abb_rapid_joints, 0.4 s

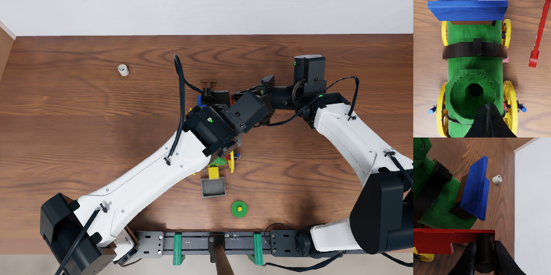R joints 8 97 65 -15 -56 -96, 381 -61 208, 26 87 -41, 67 14 73, 11. L joints -48 96 86 -61 -19 -49, 285 3 211, 46 0 -89, 4 -100 2, 0. Camera 56 27 794, 34 0 -94, 0 -100 0
T_ROB_R: MoveAbsJ [8.3,97.2,64.6,-15.5,-56.3,-95.5], vmax, fine, tool0;
T_ROB_R: g_MoveTo 11.3;
T_ROB_L: MoveAbsJ [-47.9,96.2,86.0,-61.1,-19.0,-48.9], vmax, fine, tool0;
T_ROB_L: g_MoveTo 0.0;

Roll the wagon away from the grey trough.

T_ROB_R: g_MoveTo 0.0;
T_ROB_L: MoveAbsJ [-48.5,93.8,83.4,-60.7,-21.9,-49.6], vmax, fine, tool0;
